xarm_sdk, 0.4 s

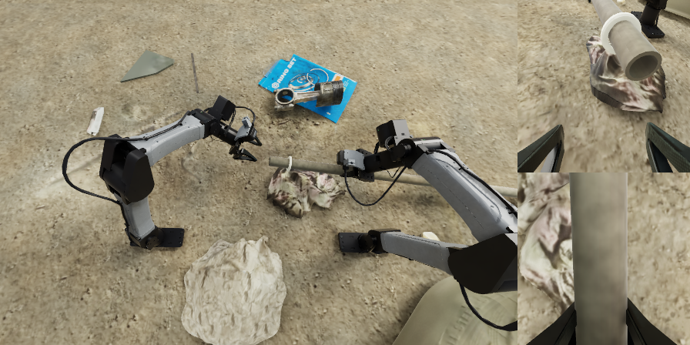R 252 -302 114, 5 44 -90, 100 -8 2, 33. L 323 24 121, -30 -83 -47, -95 23 19, 71. Camera 51 0 722, 30 2 -96, 2 -100 -1
right.set_servo_cartesian([251.9, -301.8, 114.1, 179.0, -26.0, 85.5])
right.set_gripper_position(288)
left.set_servo_cartesian([323.2, 24.0, 120.9, 158.3, -59.7, -84.8])
left.set_gripper_position(618)

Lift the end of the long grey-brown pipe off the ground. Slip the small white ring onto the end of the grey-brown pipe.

right.set_servo_cartesian([212.8, -309.9, 59.9, 183.2, -20.2, 84.9])
right.set_gripper_position(0)
left.set_servo_cartesian([315.4, 68.5, 160.6, 178.8, -49.3, -104.9])
left.set_gripper_position(626)
